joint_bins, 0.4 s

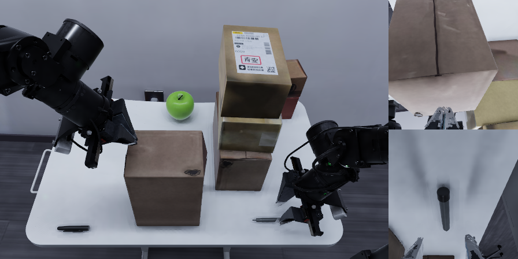R joints 7 84 32 -33 -21 96, 195 -216 57, -1 37 -93, -100 0 1, 37. L joints -31 78 67 -56 21 -121, 237 92 249, 10 -51 -85, 99 -2 13, 0. Camera -120 -4 698, 65 -3 -76, -2 -100 2

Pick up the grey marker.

129 136 123 141 128 129 111 122 127 127 132 123 124 0
